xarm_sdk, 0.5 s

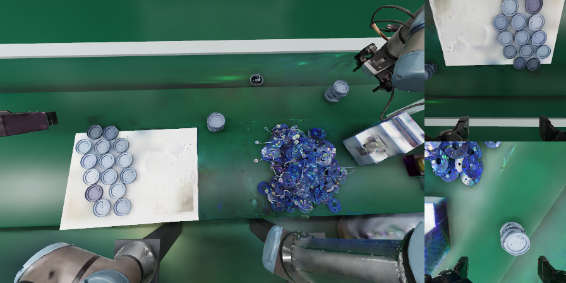R 591 -508 215, 12 -28 -95, 89 45 -2, 88. L 373 358 429, 50 -3 -86, 2 100 -2, 87. Camera 233 38 723, 28 -2 -96, -3 -100 1
right.set_servo_cartesian([591.0, -507.7, 214.9, -178.5, 17.7, 117.3])
right.set_gripper_position(850)
left.set_servo_cartesian([372.5, 357.6, 428.8, -178.7, 30.2, 179.6])
left.set_gripper_position(846)

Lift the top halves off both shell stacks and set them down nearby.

right.set_servo_cartesian([653.4, -511.8, 113.2, -179.6, 24.3, 97.0])
